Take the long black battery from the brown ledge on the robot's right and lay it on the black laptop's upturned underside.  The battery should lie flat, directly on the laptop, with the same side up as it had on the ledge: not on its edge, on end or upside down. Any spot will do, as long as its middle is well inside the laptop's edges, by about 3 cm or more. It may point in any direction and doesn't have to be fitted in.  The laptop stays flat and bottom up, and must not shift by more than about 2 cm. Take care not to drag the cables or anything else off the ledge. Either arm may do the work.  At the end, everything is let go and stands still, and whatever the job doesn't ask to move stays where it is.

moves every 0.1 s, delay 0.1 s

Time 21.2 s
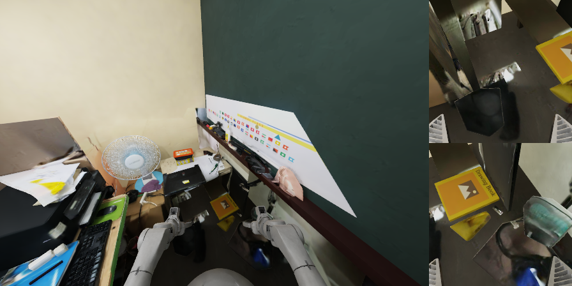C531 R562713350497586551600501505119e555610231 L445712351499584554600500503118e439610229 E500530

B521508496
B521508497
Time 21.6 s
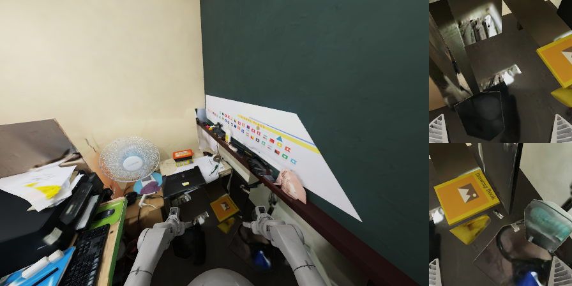C531 R562713350497586551600501505119e555610231 L445712351499584554600500503118e439610229 E500530

B521508497
B521508497
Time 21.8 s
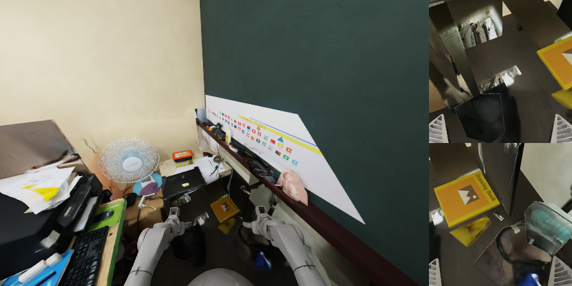C531 R562713350497586551600501505119e555610231 L445712351499584554600500503118e439610229 E500530

B521508497
B522508497
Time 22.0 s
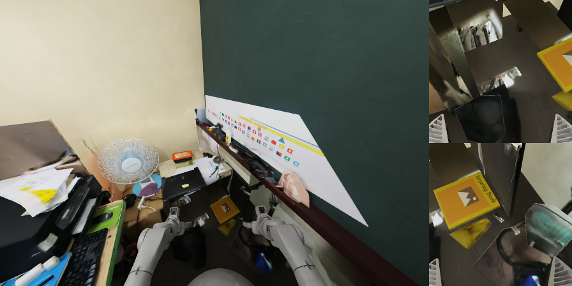C531 R562713350497586551600501505119e555610231 L445712351499584554600500503118e439610229 E500530

B522508497
B522508497
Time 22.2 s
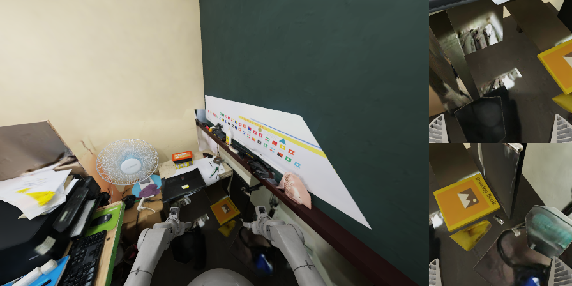C531 R562713350497586551600501505119e555610231 L445712351499584554600500503118e439610229 E500530

B521508497
B521508496
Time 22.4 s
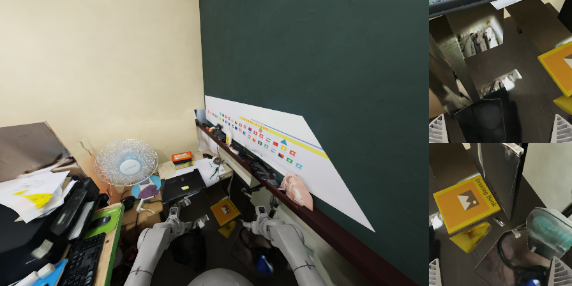C531 R562713350497586551600501505119e555610231 L445712351499584554600500503118e439610229 E500530

B521508496
B521508497
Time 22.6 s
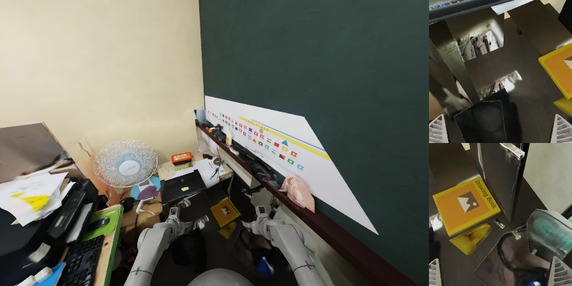C531 R562713350497586551600501505119e555610231 L445712351499584554600500503118e439610229 E500530

B521508497
B521508497
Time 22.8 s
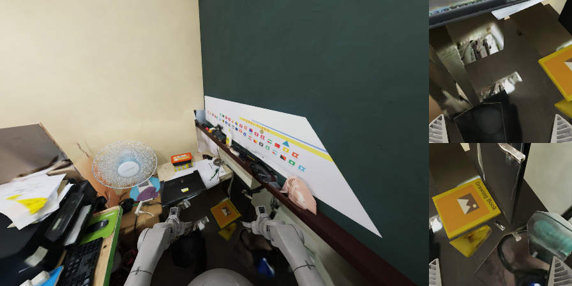C531 R562713350497586551600501505119e555610231 L445712351499584554600500503118e439610229 E500530

B521508497
B521508497
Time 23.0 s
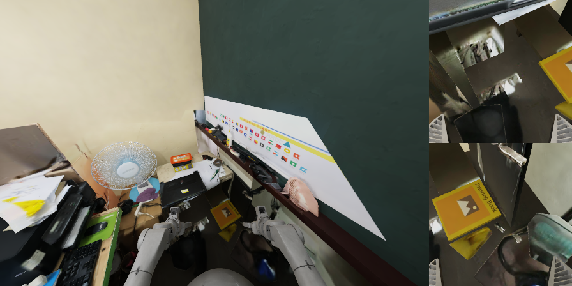C531 R562713350497586551600501505119e555610231 L445712351499584554600500503118e439610229 E500530

B521508497
B521508497
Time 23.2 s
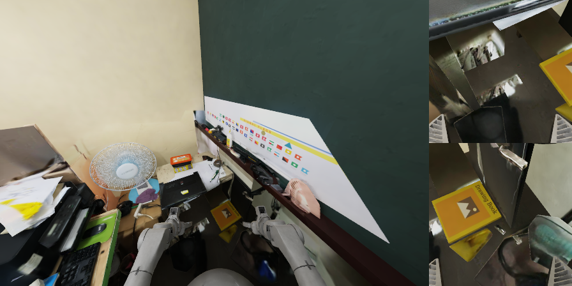C531 R562713350497586551600501505119e555610231 L445712351499584554600500503118e439610229 E500530

B521508497
B522508497
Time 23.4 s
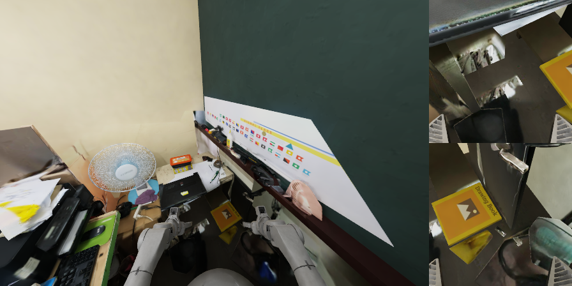C531 R562713350497586551600501505119e555610231 L445712351499584554600500503118e439610229 E500530

B517506498
B512505498
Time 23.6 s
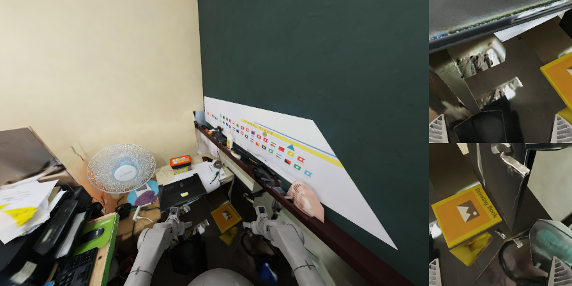C531 R562713350497586551600501505119e555610231 L445712351499584554600500503118e439610229 E500530

B507503499
hold
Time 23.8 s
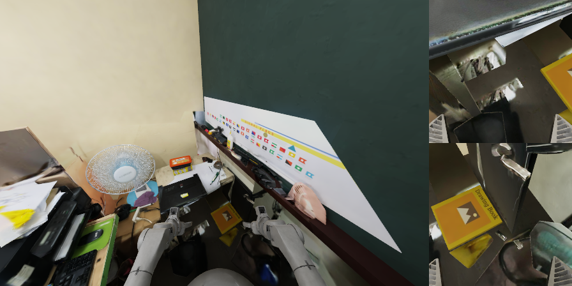C531 R562713350497586551600501505119e555610231 L445712351499584554600500503118e439610229 E500530

hold
hold
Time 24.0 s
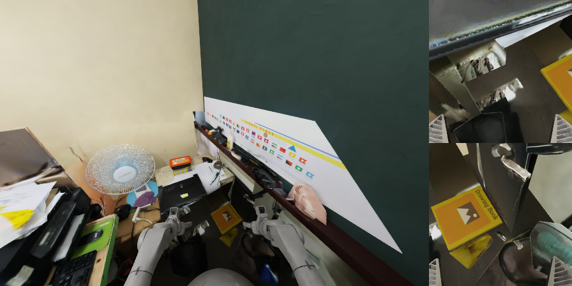C531 R562713350497586551600501505119e555610231 L445712351499584554600500503118e439610228 E500530

hold
L506487494502506503500
L512473489503512506500
L518456483505519510487
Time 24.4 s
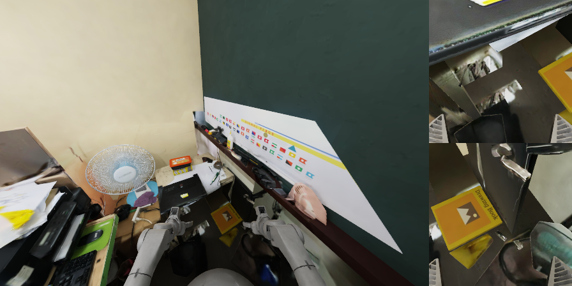C531 R562713350497586551600501505119e555610231 L447708350499583556600503497118e437609226 E500530

L522444481507524513487
L526439484507526514483
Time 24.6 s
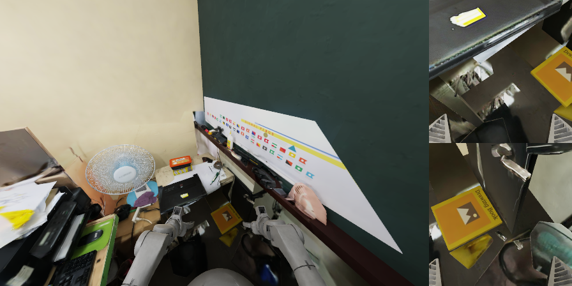C531 R562713350497586551600501505119e555610231 L453698348502581559598510483108e433607222 E500530

L526439489507527515491
L528438498508527515485
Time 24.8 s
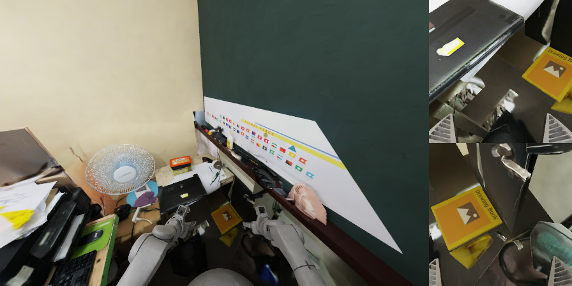C531 R562713350497586551600501505119e555610231 L459686345505578562592521466098e425604219 E500530

L529439504508527515491
L530438512509526515485
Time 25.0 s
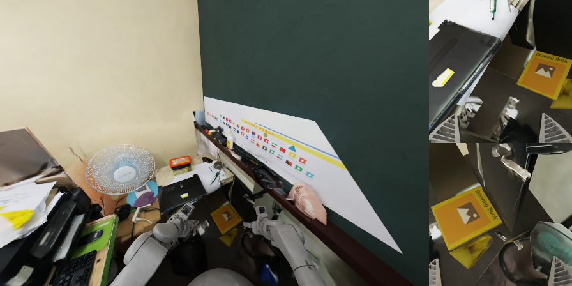C531 R562713350497586551600501505119e555610231 L467674344510576564581531450088e416601223 E500530

L530437519509526515490
L531437525509526515485
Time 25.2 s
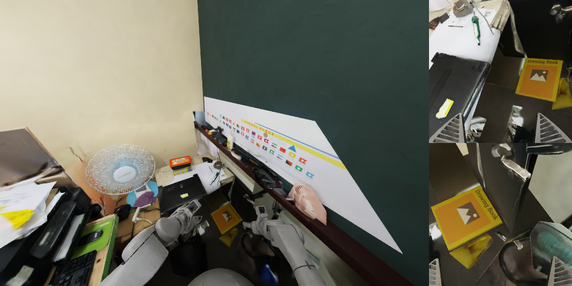C531 R562713350497586551600501505119e555610231 L475663345515574565567541438078e408597234 E500530

L529436532511526515491
L529435538512525515486e491468576
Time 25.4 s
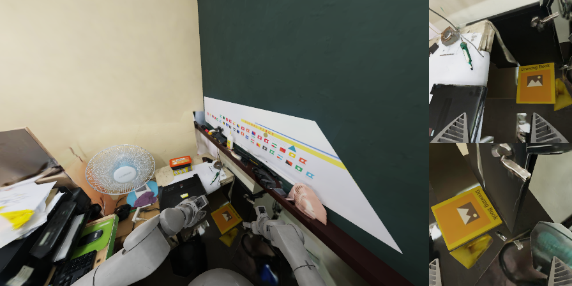C531 R562713350497586551600501505119e555610231 L483652348521573565550549428069e403591249 E500530

L532437540511525514491e499463576
L542439537510527514487e503453579
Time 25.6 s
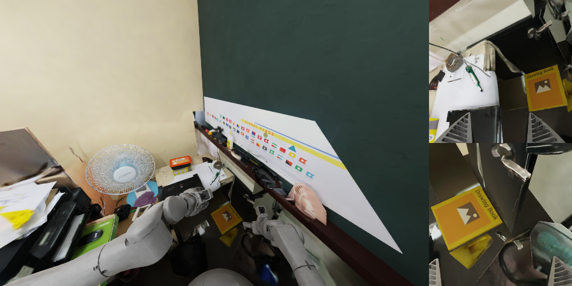C531 R562713350497586551600501505119e555610231 L490642353526572565532557424059e401585263 E500530

L539433547512526515492
L539437548512525514494
